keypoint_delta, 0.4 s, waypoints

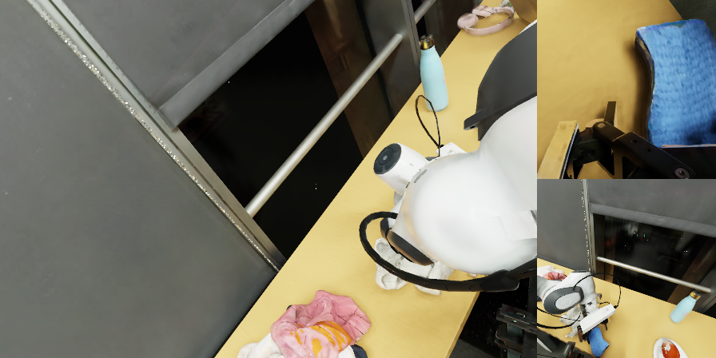R 180 732 510, 42 90 10, 22 1 -97, 88. Camera 743, -30 58 76, 89 46 0

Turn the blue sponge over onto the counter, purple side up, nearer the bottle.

R492498513489508498484506488
